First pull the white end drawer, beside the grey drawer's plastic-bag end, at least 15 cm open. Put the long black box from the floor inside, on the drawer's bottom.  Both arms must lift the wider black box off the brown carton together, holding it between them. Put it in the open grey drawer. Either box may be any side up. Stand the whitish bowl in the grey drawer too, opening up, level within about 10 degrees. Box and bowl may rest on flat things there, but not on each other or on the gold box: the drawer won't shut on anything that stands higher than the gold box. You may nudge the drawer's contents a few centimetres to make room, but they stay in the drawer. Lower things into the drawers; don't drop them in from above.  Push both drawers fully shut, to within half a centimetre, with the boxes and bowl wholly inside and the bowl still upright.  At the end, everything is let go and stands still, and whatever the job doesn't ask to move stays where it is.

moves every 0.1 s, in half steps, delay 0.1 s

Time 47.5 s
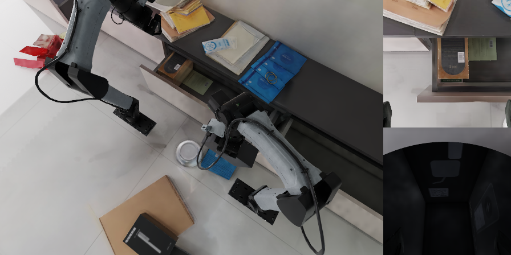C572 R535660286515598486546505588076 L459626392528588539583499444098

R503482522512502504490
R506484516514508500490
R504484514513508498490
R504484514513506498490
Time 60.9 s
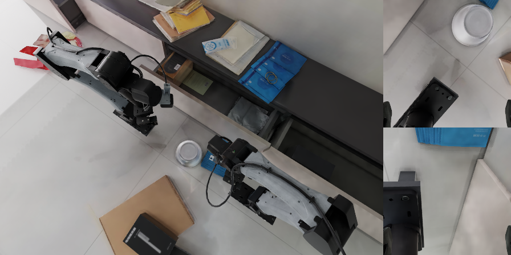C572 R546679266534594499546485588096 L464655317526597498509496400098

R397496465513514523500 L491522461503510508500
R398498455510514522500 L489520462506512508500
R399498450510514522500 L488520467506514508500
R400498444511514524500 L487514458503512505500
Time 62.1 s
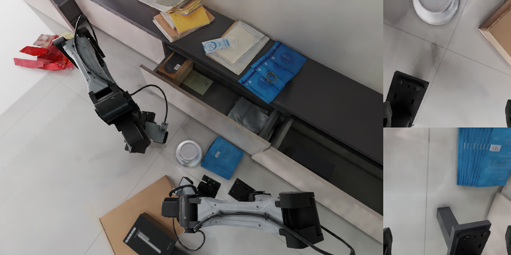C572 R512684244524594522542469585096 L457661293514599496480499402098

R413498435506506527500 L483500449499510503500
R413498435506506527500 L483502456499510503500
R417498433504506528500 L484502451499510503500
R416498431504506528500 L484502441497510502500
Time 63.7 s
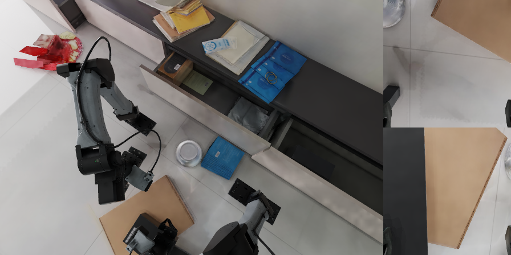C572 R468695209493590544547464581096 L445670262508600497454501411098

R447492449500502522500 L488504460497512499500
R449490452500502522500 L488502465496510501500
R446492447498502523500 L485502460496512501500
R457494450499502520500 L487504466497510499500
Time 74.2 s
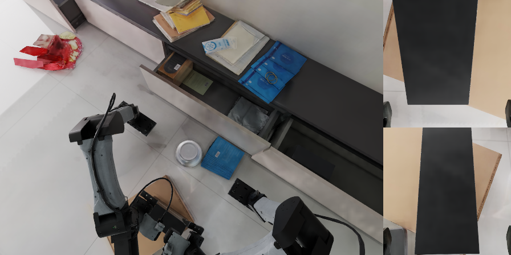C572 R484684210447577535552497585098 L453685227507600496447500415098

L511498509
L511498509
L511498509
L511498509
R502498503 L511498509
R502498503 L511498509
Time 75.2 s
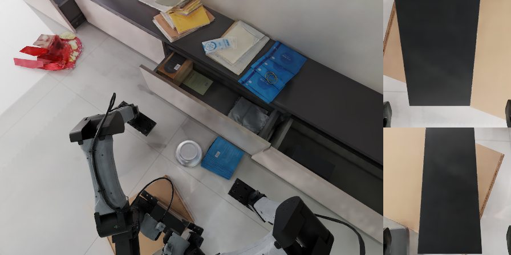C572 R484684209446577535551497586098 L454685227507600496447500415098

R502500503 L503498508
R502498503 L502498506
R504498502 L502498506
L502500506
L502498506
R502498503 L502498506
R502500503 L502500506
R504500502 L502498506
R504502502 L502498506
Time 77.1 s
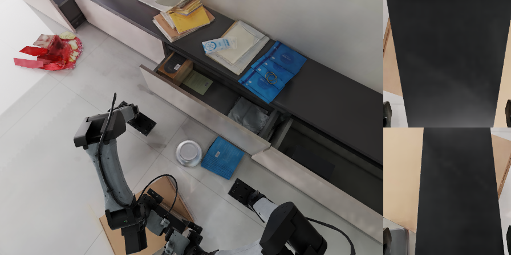C572 R483694208444576533552501586098 L457695228509599494446500416098

R517564515507502493500 L498568518510500501500
R525544519509502489500 L496550527516500502500
R511514512506502494500 L494516513508500502500
R501500504 L492498498501498502500
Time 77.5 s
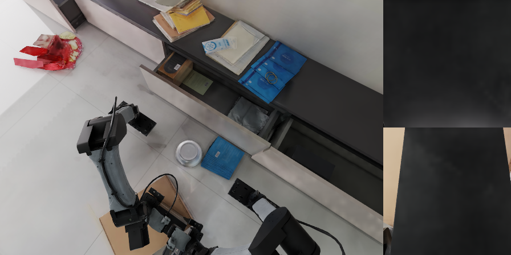C572 R484701209446577533552499586098 L457702229508600496446501416098

R501500504503502498492 L492498496498498501492
R496498501500502500492 L493498493497498499492
R493498497500502500483 L494498494498500501483
R493498497500502500483 L493498497500500500483
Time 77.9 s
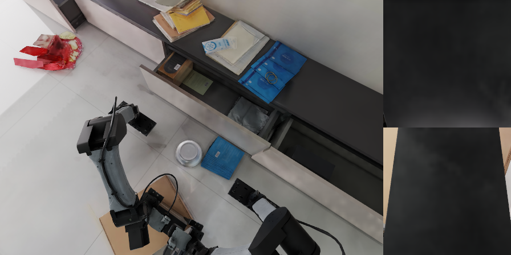C572 R485701210447577534552497586087 L457702230508600497446502416088

R493498497498502501483 L492498496500500500483
R495498496500502500483 L494498494499500498483
R495498496500502500483 L497498495499498498483
R494498494498502501492 L497498495499498498483
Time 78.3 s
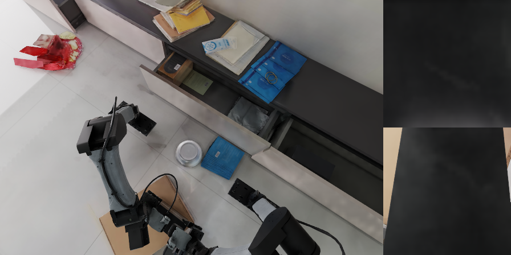C572 R485701210447577535552497585071 L456702230508600496445501416070

R493498497500502500492 L497498495499498498492
R493498497500502500492 L497498495499498498492
R493464497 L498460497499498498492
R493428497 L497422499
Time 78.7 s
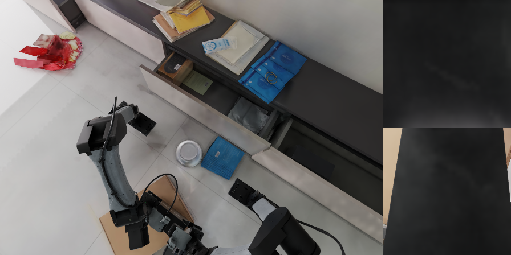C572 R486701210447577535552497585071 L456702230508600497445502416070

R498422516498498501490 L501414519496500501490
R501428533492496503490 L498420537492502506490
R506444549496494501490 L498434559493504507490
R516458564 L502444575497506507490
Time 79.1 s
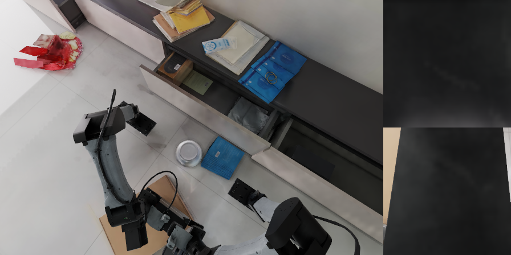C572 R487691214449578535551495586071 L457692234509600498446503416070

R518464567501496494490 L506452580499508506490
R519464564499494496490 L503452580499506506490
R518464563499494496490 L502452578499506506490
R518466560497492495490 L500452579499506506490
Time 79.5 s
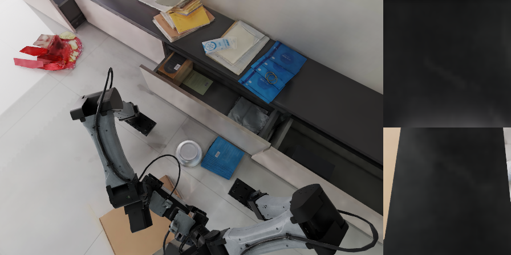C572 R489684227449578536552495585071 L460684246508600498446503416070

R517468558497492495490 L499454578499508506490
R512462554496492498490 L499456578499508506490
R506456549494490499490 L500458575499508506490
R502448547494490502490 L498460576499508506490
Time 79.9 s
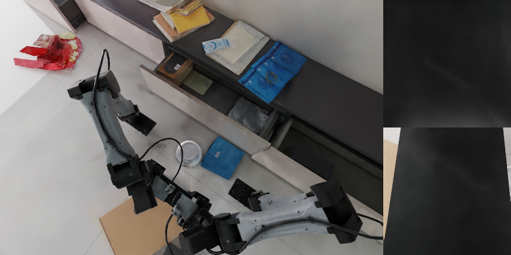C572 R491677237448578536553495585071 L462678257508600499445503416070

R498460526494490502490 L495472554498508504490
R496458527492490503490 L493470555496508505490
R499454534492490503490 L493466562499508506490
R503436558495490503490 L498450588496510505490
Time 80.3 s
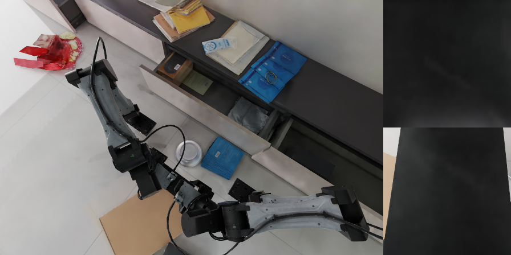C572 R493672246448578536553496585071 L464673267507600498445503417070

R506430570493488504490 L502440597496510505490
R503438570492488503490 L503440592494510502490
R501452559493486500490 L506442578491510501490
R499464549492486498490 L506446563490512499490
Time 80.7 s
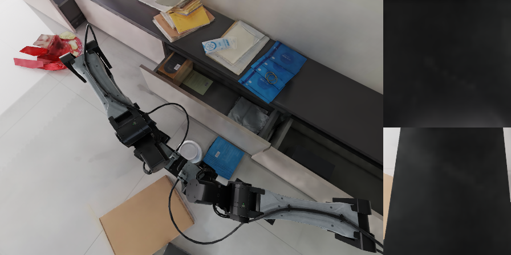C572 R495662263449577537554496584071 L467663284507600498443502418070

R498468552493486500490 L508450562489512498490
R499472556493486500490 L508452562491512497490
R500474553493486500490 L510456561491512497490
R500478558493486500490 L514460560489512495490
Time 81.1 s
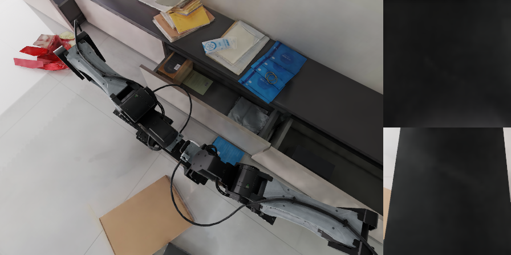C572 R497657275448577537555497583071 L469657296506600497443501418070

R502480561494488502490 L515464562489512495490
R501484562494488502490 L515466562490512492490
R500484565497488502490 L518468560492512491490
R501486569498488504490 L519470562491512489490
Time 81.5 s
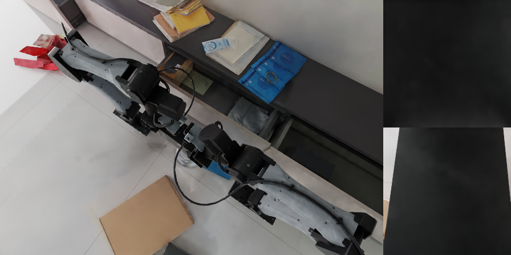C572 R500654288448578536556499583070 L471654309505600496443500418070

R500488565498488504490 L521474556492512488490
R500490568499490503490 L524480558492512491490
R500492572501490504490 L527484562493512493490
R501492569501490504490 L528488556494512494490
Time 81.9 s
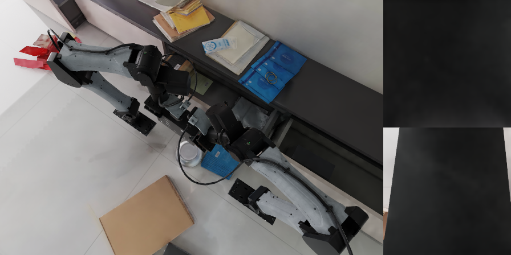C572 R502654299448578535555499583070 L474654320505600496443499418070

R504494567499490503490 L529486558494512494490
R506496570497492502490 L531486564493512493490
R508498574496492501490 L534486569493512490490
R510500575496492501490 L535488570493510490490
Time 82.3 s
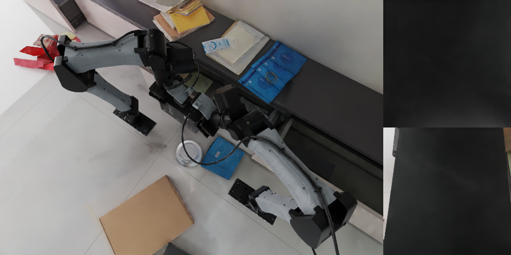C572 R505654313448578535556500583070 L477654334504600495443498418070

R511500574498492501490 L536488572496510491490
R511502570498492501490 L536486568497510488490
R511502570498492501490 L534486569497510488490
R511502574498492501490 L534486573497508488490
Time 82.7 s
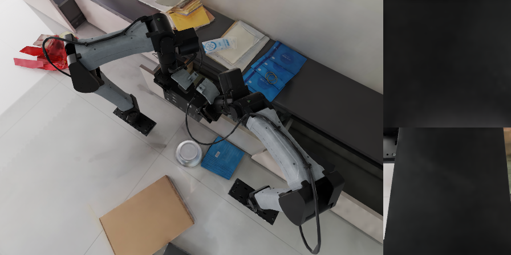C572 R508654324448578534556502583070 L480654345503600494442497418070

R513504578498492501490 L536486579499506488490
R515504579498492501490 L534486580498506489490
R514506582498492501490 L531486583498504489490
R513508578498492501490 L528486578496504491490
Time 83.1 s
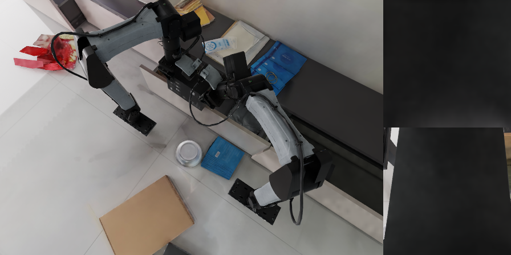C572 R511654339448578534556502583070 L483654360504600493442496419070

R513510578498492501490 L527488576496504491490
R515510579498494501490 L529488579498502489490
R513510578498494501490 L528488578498502489490
R510528568504494502490 L527512566501500487490
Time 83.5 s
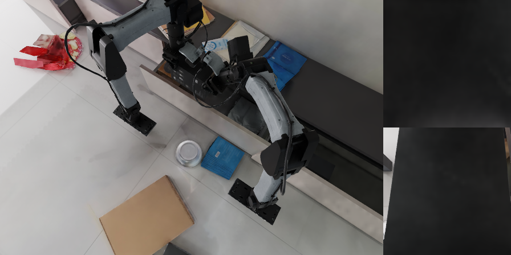C572 R514654353448579533557502582070 L486655374504600492442496419070

R506546563509494503490 L526536557504498485490
R505554557512496504490 L521548546504498485490
R497574531503496505490 L513566523498498489490
R491588508494496506490 L507578500491498494490
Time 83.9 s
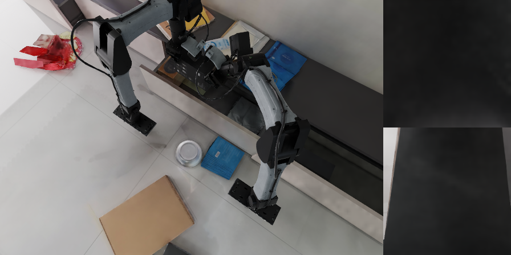C572 R516660364449577539556496582070 L489660385508600498442504419070

R489596498492496506490 L505582489489498495490
R487596494490496507490 L503580486488496496490
R486598493489496505490 L501580487487496499490
R487596492489496505490 L501574487487496499490
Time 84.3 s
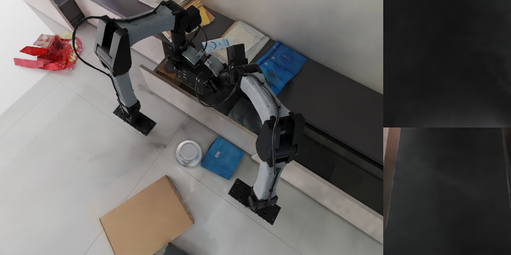C572 R516673364449577539556496582070 L489674386508600498442503419070

R490600492488496503490 L501582487487498499490
R493606490489498502490 L502588484487498499490
R492604488489498502490 L502588484489498498490
R494606487489498502490 L499588484489498498490
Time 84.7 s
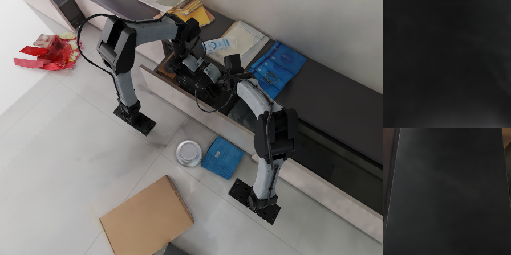C572 R516686365448577538556498583070 L489687386508600497442502419070

R491606487491498501490 L498588482489496498490
R491604487491498501490 L496586483489498498490
R493580486489498502490 L496560483489498498490
R493570483489498502490 L494550480487498499490
